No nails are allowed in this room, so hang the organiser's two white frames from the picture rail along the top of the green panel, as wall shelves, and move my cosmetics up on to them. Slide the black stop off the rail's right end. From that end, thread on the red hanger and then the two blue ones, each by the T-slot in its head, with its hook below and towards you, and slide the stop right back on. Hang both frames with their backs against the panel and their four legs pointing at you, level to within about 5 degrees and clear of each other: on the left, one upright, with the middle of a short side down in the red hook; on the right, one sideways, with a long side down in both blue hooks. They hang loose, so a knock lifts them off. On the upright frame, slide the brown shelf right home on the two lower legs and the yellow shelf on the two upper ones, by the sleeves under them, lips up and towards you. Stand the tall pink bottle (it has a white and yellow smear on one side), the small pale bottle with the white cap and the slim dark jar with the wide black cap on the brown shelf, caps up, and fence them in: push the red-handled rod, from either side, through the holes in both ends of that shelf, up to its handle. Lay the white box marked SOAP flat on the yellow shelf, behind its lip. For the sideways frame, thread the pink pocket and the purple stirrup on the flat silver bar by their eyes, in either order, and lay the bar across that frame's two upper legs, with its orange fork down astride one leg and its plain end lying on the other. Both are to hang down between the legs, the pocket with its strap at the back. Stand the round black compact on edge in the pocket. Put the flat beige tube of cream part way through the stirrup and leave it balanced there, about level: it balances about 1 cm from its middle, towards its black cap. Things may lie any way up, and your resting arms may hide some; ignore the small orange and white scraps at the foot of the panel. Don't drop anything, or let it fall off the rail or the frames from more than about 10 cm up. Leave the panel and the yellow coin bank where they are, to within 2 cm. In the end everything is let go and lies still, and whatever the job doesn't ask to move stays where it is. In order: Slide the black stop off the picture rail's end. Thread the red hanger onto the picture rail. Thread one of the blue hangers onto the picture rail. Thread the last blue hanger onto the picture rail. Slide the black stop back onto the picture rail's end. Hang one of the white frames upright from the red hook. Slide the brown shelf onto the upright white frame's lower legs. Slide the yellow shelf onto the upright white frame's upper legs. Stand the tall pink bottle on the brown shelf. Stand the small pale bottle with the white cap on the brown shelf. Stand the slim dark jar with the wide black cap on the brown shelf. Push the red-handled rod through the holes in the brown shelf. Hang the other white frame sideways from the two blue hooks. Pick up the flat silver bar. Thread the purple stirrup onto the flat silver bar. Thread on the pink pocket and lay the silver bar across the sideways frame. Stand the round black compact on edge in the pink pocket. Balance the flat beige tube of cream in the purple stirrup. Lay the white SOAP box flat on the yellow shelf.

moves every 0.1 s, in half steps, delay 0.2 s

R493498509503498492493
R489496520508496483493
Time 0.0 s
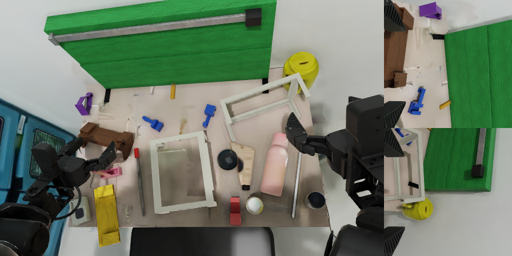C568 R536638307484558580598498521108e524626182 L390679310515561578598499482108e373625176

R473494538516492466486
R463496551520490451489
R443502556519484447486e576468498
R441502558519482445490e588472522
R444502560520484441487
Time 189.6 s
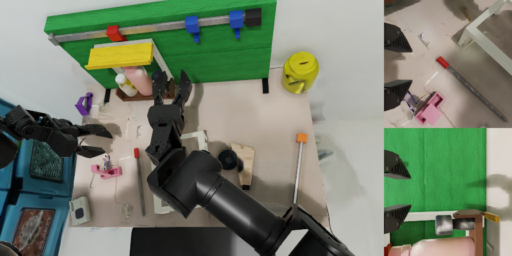C568 R453656345503525597400500503045e520631228 L389690308532594509439528426048e329605236

L557522488506556529500
L555522487504554528496
L551522487504552528500
L537516493503538520500
L527510494502526514500
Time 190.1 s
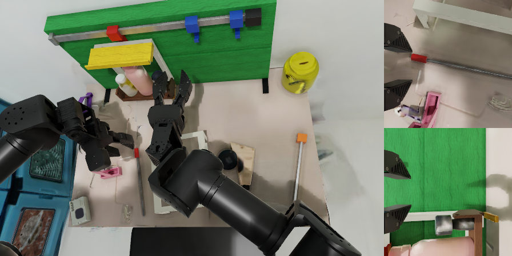C568 R453656345503525597400501503045e522630230 L404697304505600503404505473046e343613250

Re505496509 L508506499501512508500
Re505496509 L506502499
hold
hold
hold
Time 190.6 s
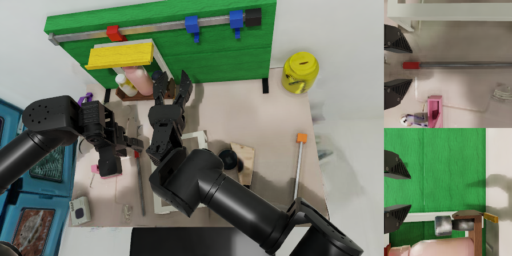C568 R453656345503525597400501503045e522630231 L407698303499600503401500484045e349615254

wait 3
L502504500
L500510500
L500520500
L500528500
L500528498
L500526498
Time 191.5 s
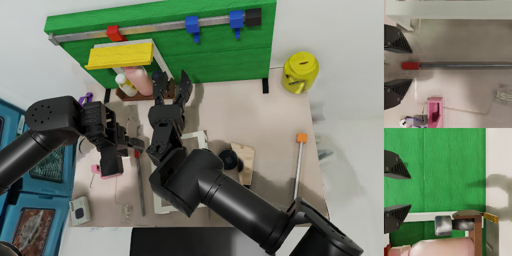C568 R453656345503525597400501503045e522630231 L407701303500600503401500484045e350615254

L500516498
L500510498
L498506498500500500482
L500506498500500500482
L500504498500500500460
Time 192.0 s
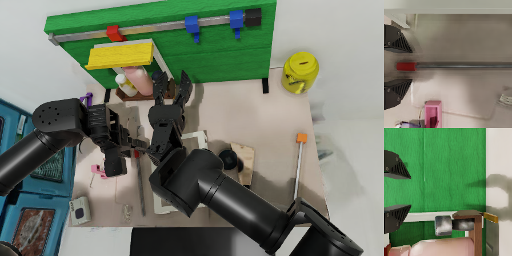C568 R453656345503525597400501503045e522630231 L407705303500600503401500484043e351616255

L498504498500500500468
L500502498500500500480
L498502498500500502486
L498502498500500502486
L498502498500500500486
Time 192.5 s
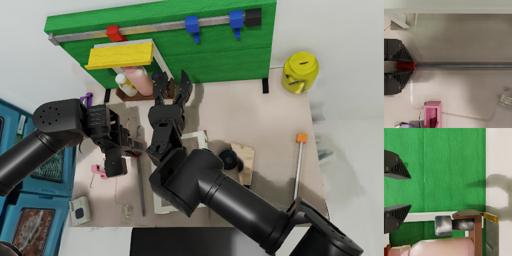C568 R453656345503525597400501503045e522630231 L407705303500600503401501484015e351616254

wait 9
R484496502 L498490498
R471490506 L500480500
R445480509 L497452510503488496490
R431476513 L493430521507478491490
R437478513 L464420531513464488490
R453484510e473490538 L448418535516454486490
R476492505e494488533 L420424535518450483490
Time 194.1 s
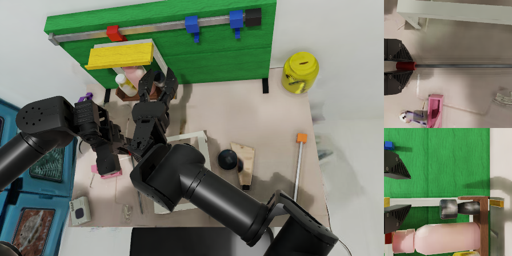C568 R441652347503525597400500503045e514630235 L403694306503600507405505469015e343612249

R490492503 L409430530518450481490
L391440531516452486490
L391450533515456488490
L388462537515456488490
Re509492519 L387468544514456486490
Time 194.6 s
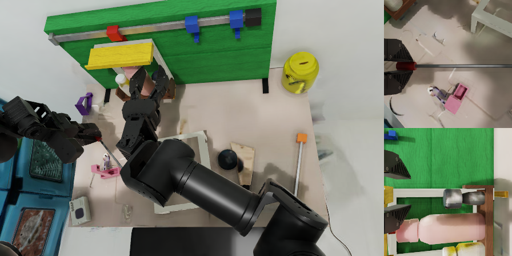C568 R438651348503525597400501503045e512629240 L380680313509597523427522435015e326600236

Re511490521 L388480553513456488490
L388490566513454488490
L406504579514454486490
L414514592515452488490
L445522600514456486490
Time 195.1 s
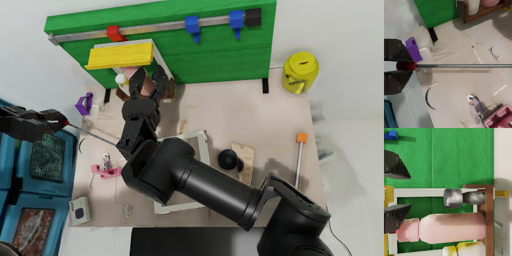C568 R438651348503525597400501503045e513628242 L352675326508592538461538416015e318588230

Re506492515 L460524608515460488490
Re507490519 L483520583511472490490
L494512559507482493490
L498500533503492496490
L502496514
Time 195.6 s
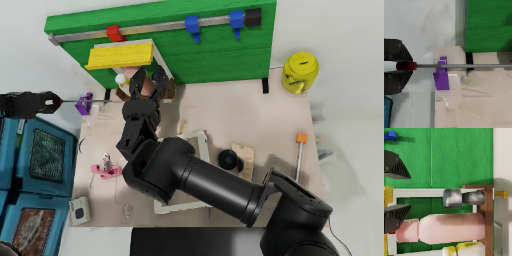C568 R438651348503525597400501503045e514627244 L340682349501587549494549413015e327602236

L503494508
L505494507
L507494507
L507494505
L507494505
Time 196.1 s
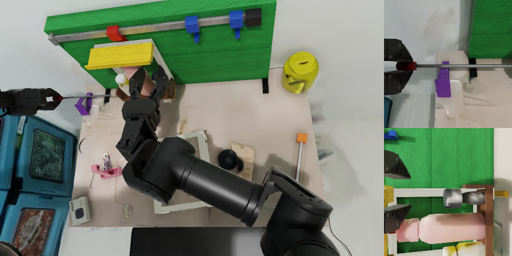C568 R438651348503525597400501503045e515627244 L339683350501587549495549413015e328604238

L507494505
L507494505
L507494505
L507494505
L506496503
L504498503
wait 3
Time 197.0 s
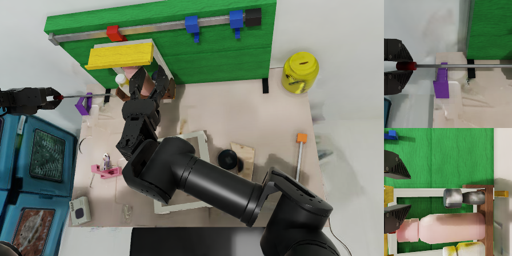C568 R438651348503525597400501503045e514627244 L340682350502587549496549413015e328604238

hold
R499502506
R500504512
R500506528
R501508540
R503508550
R501510552e484482534
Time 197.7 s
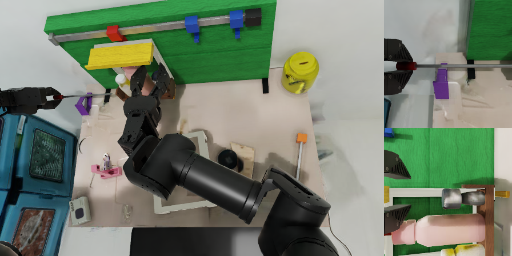C568 R439653352503525597400501503045e513626246 L340682350502587549496549413015e329604238

R502508544e488482534
R499504536
R497502521
R497500510
R497500504502500502482
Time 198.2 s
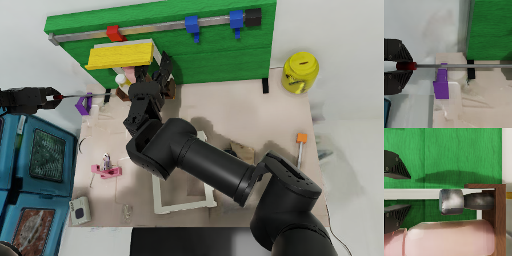C568 R439655362503525597400501503045e511623252 L340682350502587549496549413015e329604238

R497498504502500502482
R496500501500500500460e504488516
R496500501500500500468e507488519
R498496502502498498481
R500496502500500500487
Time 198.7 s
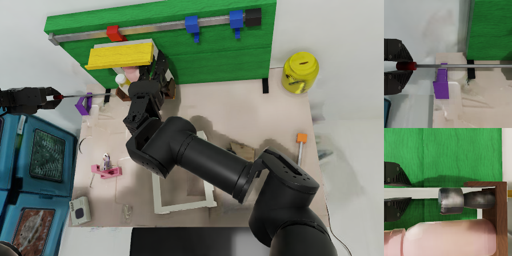C568 R439656363503525597400500504014e510622253 L340682350502587549496549413015e329604238

R500496502500500500487
R500496502500500500487
hold
hold
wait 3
L504498499
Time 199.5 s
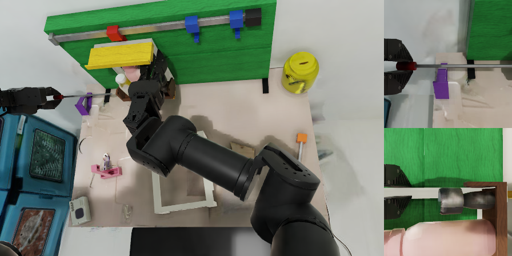C568 R439656363503525597400501503014e511621254 L340682350502587549496549413015e329604238

L506498497
L514496496
L515498494
L518498496500498500490
L516500496
L518500496
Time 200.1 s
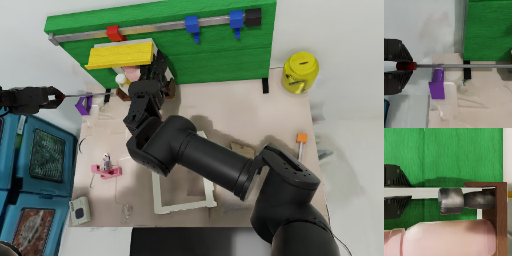C568 R439656363503525597400501503014e511621254 L343681350502587550496550413015e329604238

L514502496
L516502498
L518502498
L516502498
L510500499
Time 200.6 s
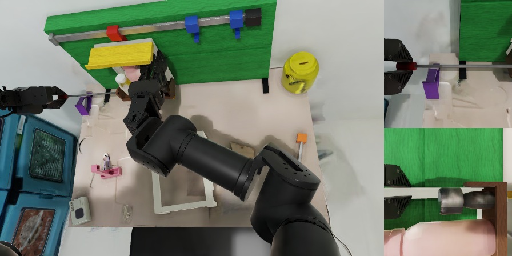C568 R439656363503525597400501503014e511621254 L346681350501587549497549413015e329605237

L506500499
hold
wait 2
L506500499
L510500501
L520502501
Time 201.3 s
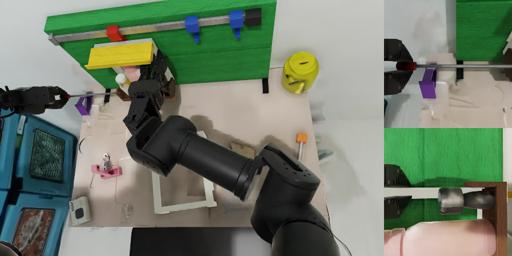C568 R439656363503525597400501503014e511621254 L347681350501587550497550413015e330606238

L526502500
L536500501
L542500500500502500490
L552498499
L554498499
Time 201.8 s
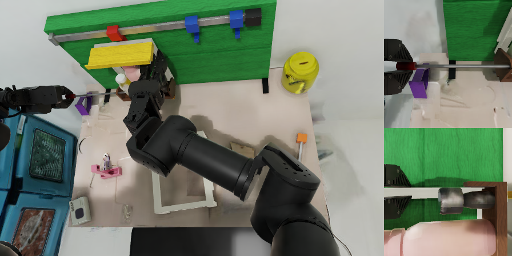C568 R439656363503525597400501503014e511621254 L354681350501587549497549413015e332608238

L558500498
L558500496
L558500496
L558500498
L554500497
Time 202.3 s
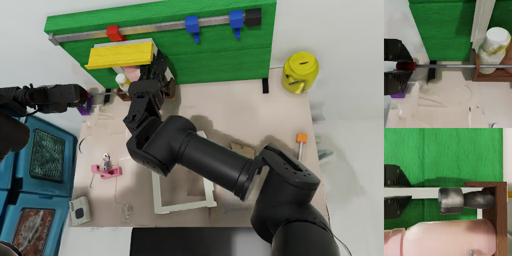C568 R439656363503525597400501503014e511621254 L367681349502587550497550413015e336612240

L548498498
L534500497
L528500498
L524500499
L522500499
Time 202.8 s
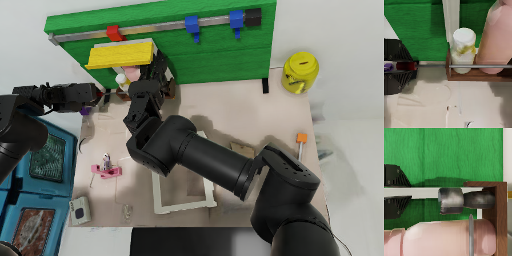C568 R439656363503525597400501503014e511621254 L379681349502587550496550413015e341616242

L516500500
L514500498
L510500499
L510500499
L512500500
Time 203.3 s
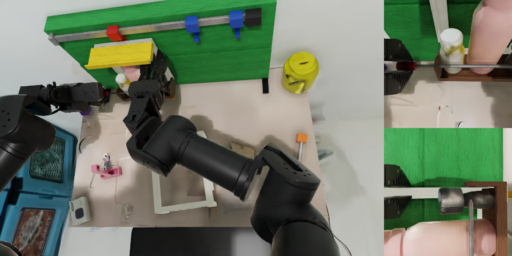C568 R439656363503525597400501503014e511621254 L384681349502587549496550413015e343617243

L514500498
L506500499
hold
hold
hold
